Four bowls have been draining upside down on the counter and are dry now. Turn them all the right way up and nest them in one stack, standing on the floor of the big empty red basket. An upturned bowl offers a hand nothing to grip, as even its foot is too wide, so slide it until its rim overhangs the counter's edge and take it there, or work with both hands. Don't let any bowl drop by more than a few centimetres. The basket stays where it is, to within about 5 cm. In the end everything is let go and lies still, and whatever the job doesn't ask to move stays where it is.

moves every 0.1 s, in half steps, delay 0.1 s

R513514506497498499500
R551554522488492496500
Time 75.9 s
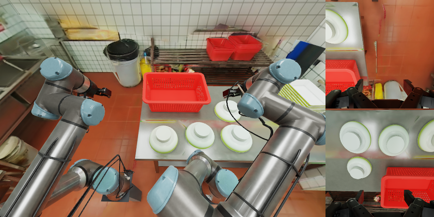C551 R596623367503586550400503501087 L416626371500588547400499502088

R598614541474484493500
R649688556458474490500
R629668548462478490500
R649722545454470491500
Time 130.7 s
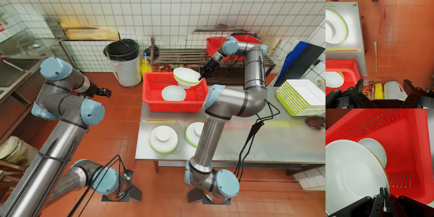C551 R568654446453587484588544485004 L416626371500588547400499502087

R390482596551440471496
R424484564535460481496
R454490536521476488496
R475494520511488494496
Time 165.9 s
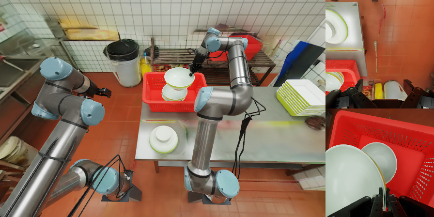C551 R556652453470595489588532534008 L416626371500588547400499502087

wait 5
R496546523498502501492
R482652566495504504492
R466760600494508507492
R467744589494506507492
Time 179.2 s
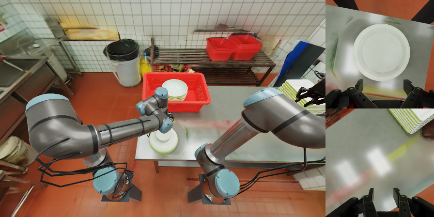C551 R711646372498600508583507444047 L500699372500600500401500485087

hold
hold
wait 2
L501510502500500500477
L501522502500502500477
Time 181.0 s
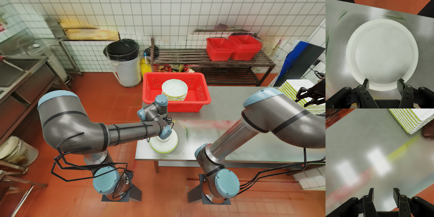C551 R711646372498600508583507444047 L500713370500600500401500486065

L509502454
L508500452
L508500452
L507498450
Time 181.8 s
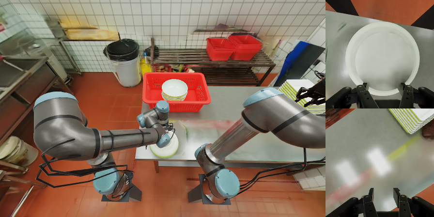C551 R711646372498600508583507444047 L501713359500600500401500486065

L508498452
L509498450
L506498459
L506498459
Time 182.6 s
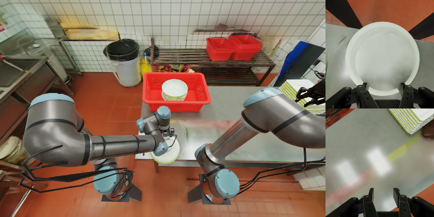C551 R711646372498600508583507444047 L503713348500600500401500486065

L506500459
L503494473
L501488487
L500446496
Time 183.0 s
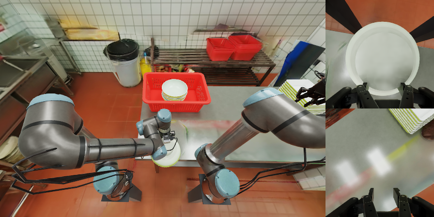C551 R711646372498600508583507444047 L504713344500600500401500486065

L500408500
L502386465503506514500
L502380429506512528500
L500382396509518541500
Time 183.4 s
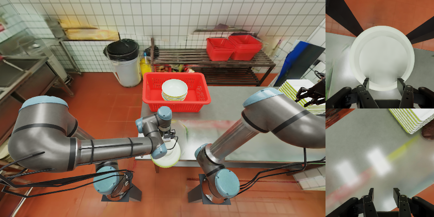C551 R711646372498600508583507444047 L504703342497600500401498487065

L498386373512522549500
L498388362514524555500
L496390356514526556500
L497390354514526556500
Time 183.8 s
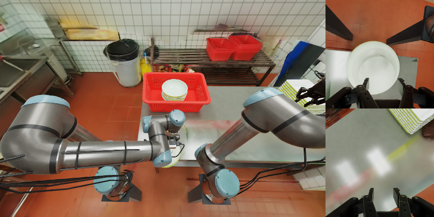C551 R711646372498600508583507444047 L504690327477597506403477495065

L497416388511520543500
L497416388511520543500
L498414386512520545500
L499406375514522548500
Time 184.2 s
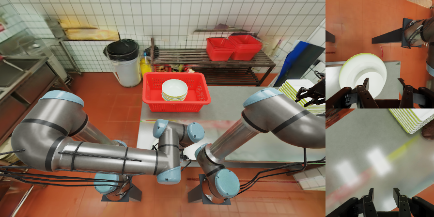C551 R711646372498600508583507444047 L504679312459590513409458502065

L501400363513524553500
L501394357514524556500
L501400363513524553500
L500406372514522548500
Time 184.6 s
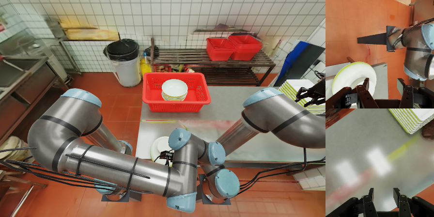C551 R711646372498600508583507444047 L504668296442578523421439508065

L500424396510518539500
L499440417509514531500
L499460445506510521500
L500474466503506514500
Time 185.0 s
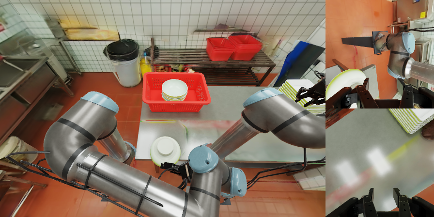C551 R711646372498600508583507444047 L504659284433567531432427511065

L499486481503502508500
L501492491
L500496496
L501498497
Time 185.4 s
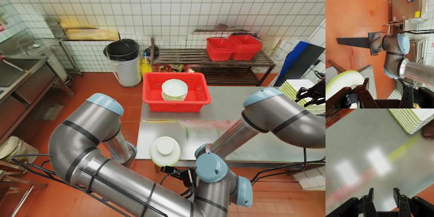C551 R711646372498600508583507444047 L504658282431565532435425511065

L503508497501502502500
L511534496508508510500
L522576496520518518500
L531624497533530531500
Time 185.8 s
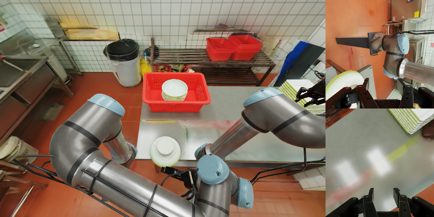C551 R711646372498600508583507444047 L505659281430562535437423510065

L533670498546544543500
L531708503557558551500
L523734511567570561500
L511748524573580565500
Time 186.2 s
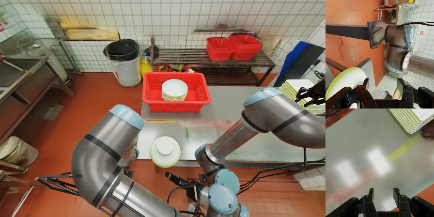C551 R711646372498600508583507444047 L509680281429540558454412504065

L497746537576586568500
L485734552577590570500
L479712565574592569500
L476682575569590566500
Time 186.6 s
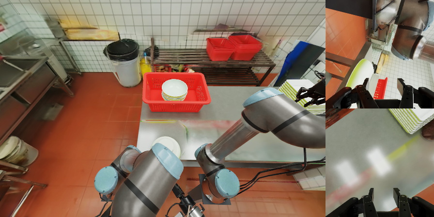C551 R711646372498600508583507444047 L509710285450498587479403486065

L475650577563584562500
L479618576555574556500
L484586566545560547500
L489558551532544535500
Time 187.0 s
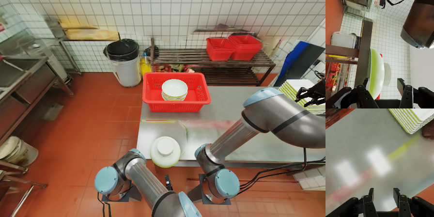C551 R711646372498600508583507444047 L506728293486467593495406466065

L493534534521528522500
L498520522511516513500
L499510513505508507500
L499504509
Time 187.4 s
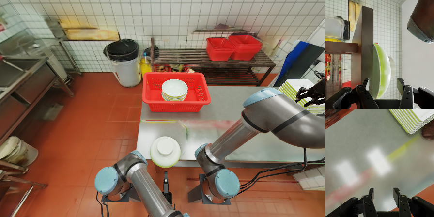C551 R711646372498600508583507444047 L505732297500458591499409458065

L500502504
hold
hold
hold
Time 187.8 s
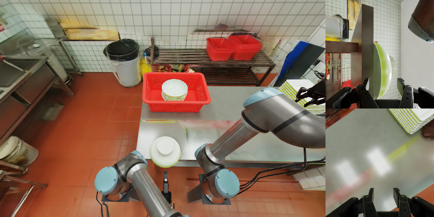C551 R711646372498600508583507444047 L505732298501458591500409458065

L498482524
L498466548
L498454563
L498448571
L499452566
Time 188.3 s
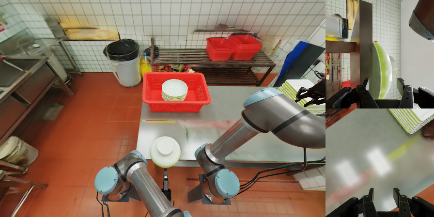C551 R711646372498600508583507444047 L505728303501458591500409458065

L500458558
L500470540
L501480525
L501488515
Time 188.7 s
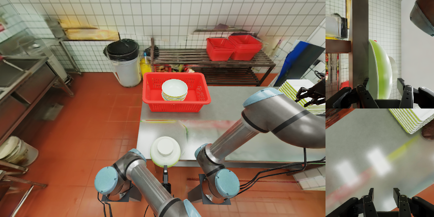C551 R711646372498600508583507444047 L505724309501458591500409458065

L500494506
L501496502
hold
hold
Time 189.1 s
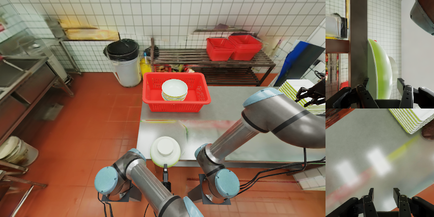C551 R711646372498600508583507444047 L505723310501458591500409458065

hold
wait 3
L500500500500500500460
L500500500500500500460
L500498500500500500460
